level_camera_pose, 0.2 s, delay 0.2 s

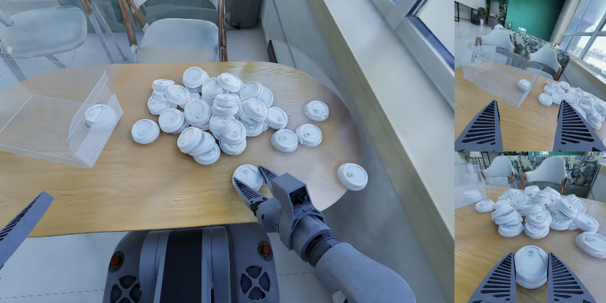R 72 509 206, -37 57 73, 90 0 44, 65. L -342 359 84, -4 35 93, 94 -32 16, 119. Camera 545, 2 88 48, 100 -3 0
R518627301463557573590500544065 L414590271496535593594468516119

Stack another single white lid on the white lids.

R518627302464556574590500543089
